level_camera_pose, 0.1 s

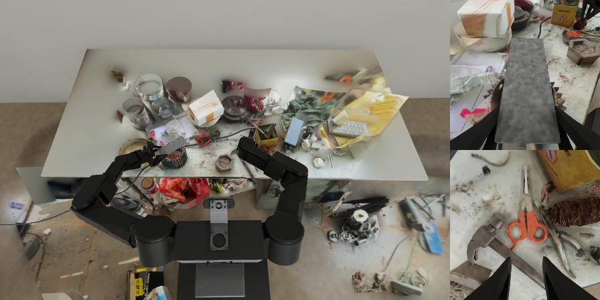R 122 1208 631, 9 96 25, 94 0 -33, 32. L -334 1151 595, 74 43 52, 58 -1 -81, 54. Camera 1293, 0 88 47, 100 0 0
R530802408509596525594500467032 L417788399574543552558499419054

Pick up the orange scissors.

R531806407508597522594500466032 L415789399573544552558500419013
